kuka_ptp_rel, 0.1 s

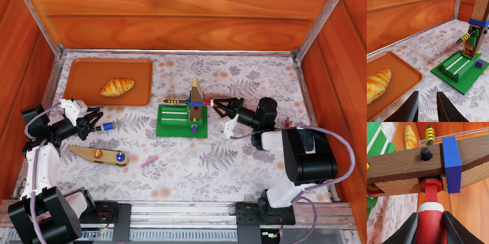R joints 7 96 30 54 -54 -89, 362 -136 158, 50 86 -12, 21 2 98, 27. L joints 25 61 33 -13 68 39, 288 269 211, 65 -72 -25, -74 -67 0, 16. Camera -146 5 957, 48 -2 -88, 0 -100 3

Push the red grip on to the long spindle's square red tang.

R: PTP_REL {A1 0.58, A2 0.54, A3 -0.49, A4 2.29, A5 0.86, A6 0.44}
R: GRIP(0.0)
L: GRIP(16.1)
